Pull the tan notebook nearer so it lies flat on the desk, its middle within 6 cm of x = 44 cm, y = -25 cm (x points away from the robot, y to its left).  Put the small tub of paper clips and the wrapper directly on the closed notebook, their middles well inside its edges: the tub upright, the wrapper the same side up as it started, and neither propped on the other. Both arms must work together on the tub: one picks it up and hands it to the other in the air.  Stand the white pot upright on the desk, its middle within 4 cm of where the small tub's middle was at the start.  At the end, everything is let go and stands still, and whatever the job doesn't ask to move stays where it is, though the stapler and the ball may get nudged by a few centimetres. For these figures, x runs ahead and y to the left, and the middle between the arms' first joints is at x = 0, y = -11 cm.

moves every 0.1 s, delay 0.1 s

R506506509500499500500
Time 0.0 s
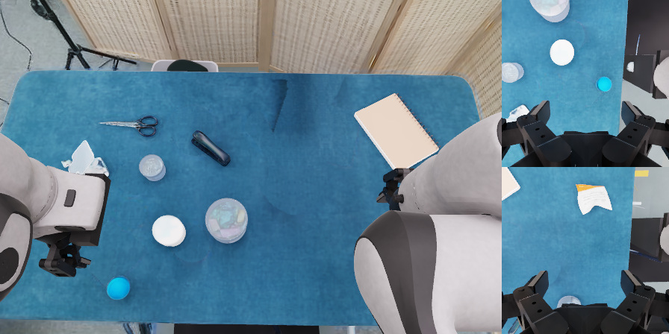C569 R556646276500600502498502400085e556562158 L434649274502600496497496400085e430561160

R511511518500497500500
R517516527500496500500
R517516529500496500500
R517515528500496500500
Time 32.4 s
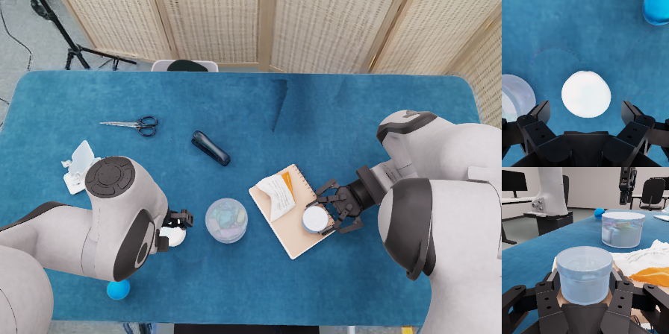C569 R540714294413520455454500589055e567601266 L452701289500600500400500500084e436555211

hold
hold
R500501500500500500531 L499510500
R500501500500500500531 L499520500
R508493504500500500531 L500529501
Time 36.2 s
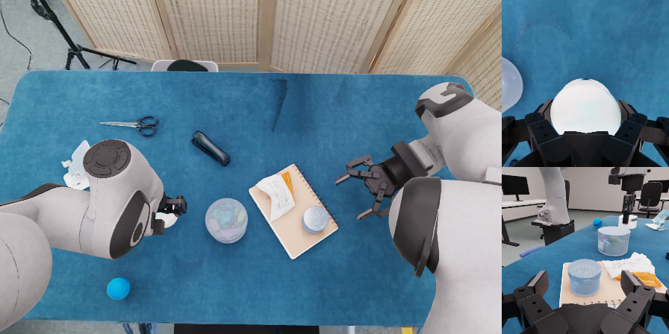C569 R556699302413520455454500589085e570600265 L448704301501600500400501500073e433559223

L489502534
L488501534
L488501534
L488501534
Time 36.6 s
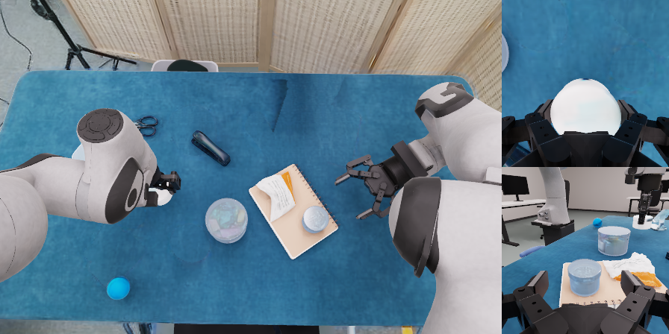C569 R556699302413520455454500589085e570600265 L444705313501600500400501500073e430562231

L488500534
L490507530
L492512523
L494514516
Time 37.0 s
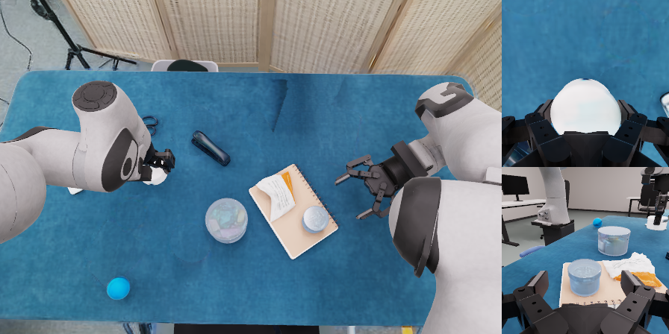C569 R556699302413520455454500589085e570600265 L440706326501600499400501500073e428566239

L496512511
L497511507
L498512504
L498510504
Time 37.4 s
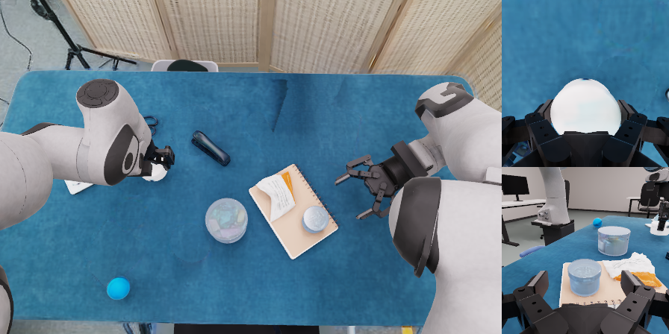C569 R556699302413520455454500589085e570600265 L438711329501600499400501500073e427570244

L499506504
L499506503
L499508502
L499509501
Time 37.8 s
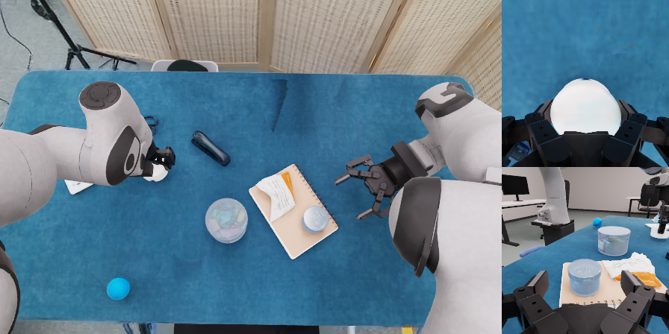C569 R556699302413520455454500589085e570600265 L438714330501600499400501500073e427572246

L499507501
L500504501
L500502502
L499501502
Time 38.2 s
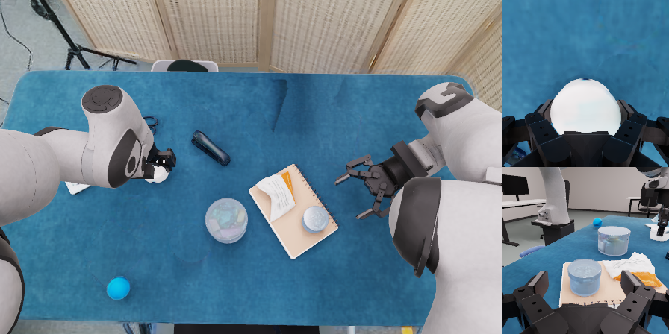C569 R556699302413520455454500589085e570600265 L438716330501600499400501500073e427573247

L499501501
hold
hold
hold
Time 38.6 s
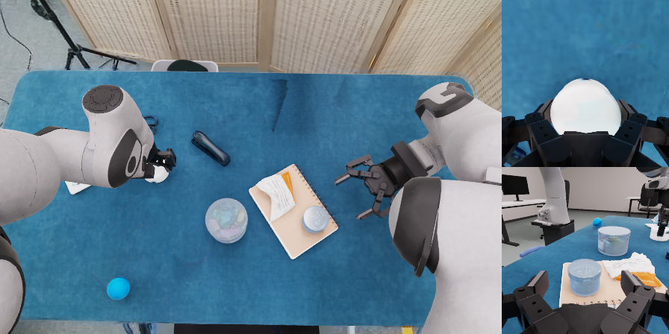C569 R556699302413520455454500589085e570600265 L438716330501600499400501500073e427573248

hold
hold
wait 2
L500500501500500501514
L500499500500500500512
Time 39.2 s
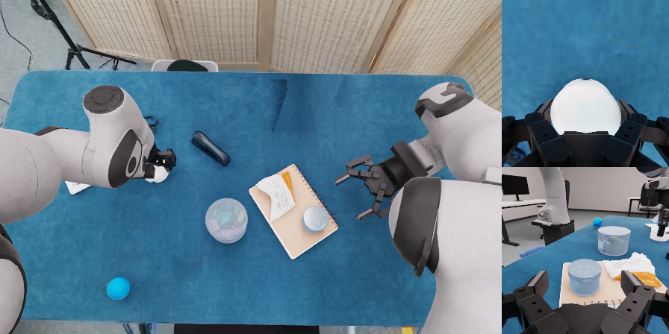C569 R556699302413520455454500589085e570600265 L438716330500600499400500500073e427573247

L500489500500500500512
L499479499500500500506
L500466499
L501462497
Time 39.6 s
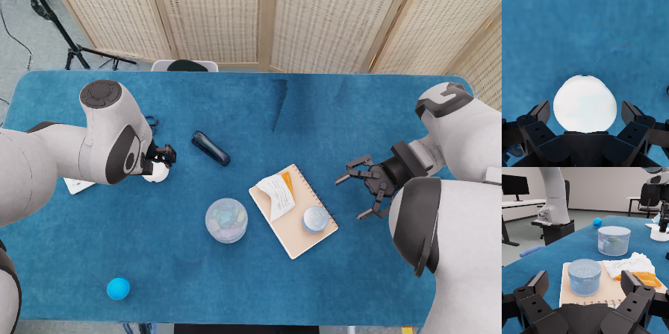C569 R556699302413520455454500589085e570600265 L438710331499600500400499500085e427571245

L501465498
L500469497
L501479498
L501484498
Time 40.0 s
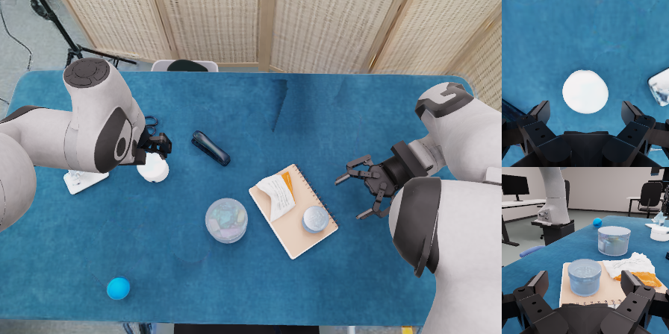C569 R556699302413520455454500589085e570600265 L438696331499600500400499500085e428565236

L500494499
L500498499
hold
hold
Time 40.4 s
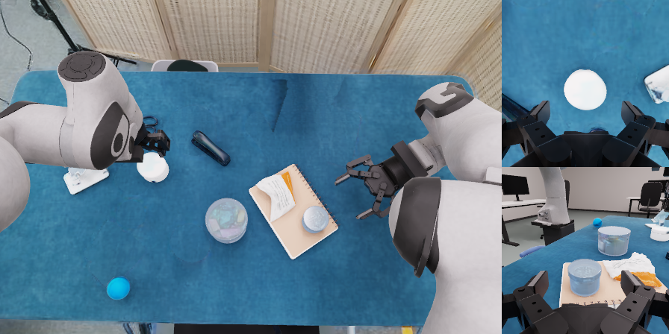C569 R556699302413520455454500589085e570600265 L438694331499600500400499500085e429564234

hold
hold
hold
hold
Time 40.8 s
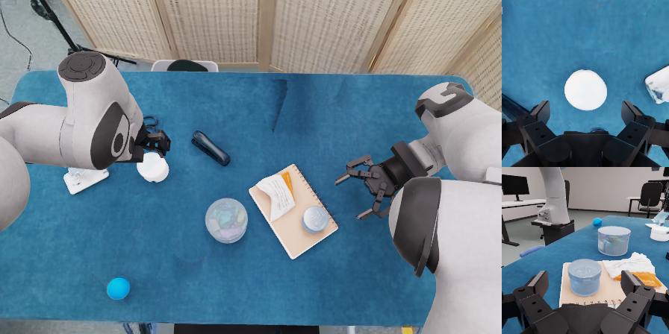C569 R556699302413520455454500589085e570600265 L438694331500600500400500500085e429564234

hold
hold
hold
hold
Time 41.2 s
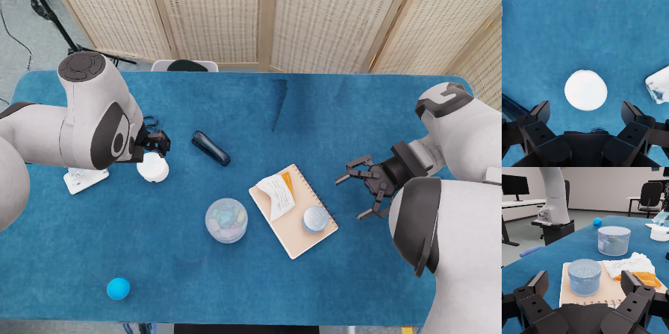C569 R556699302413520455454500589085e570600265 L438694331500600500400500500085e429564234

hold
hold
hold
hold
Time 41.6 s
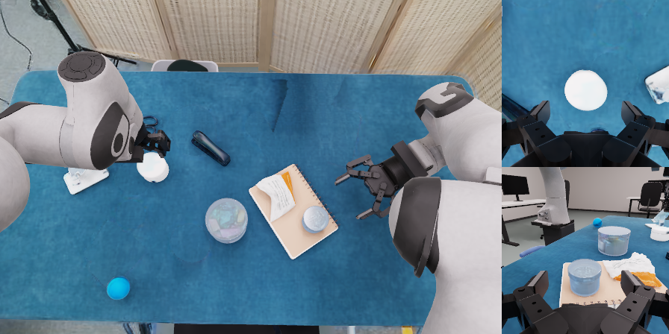C569 R556699302413520455454500589085e570600265 L438694331500600500400500500085e429564234

done
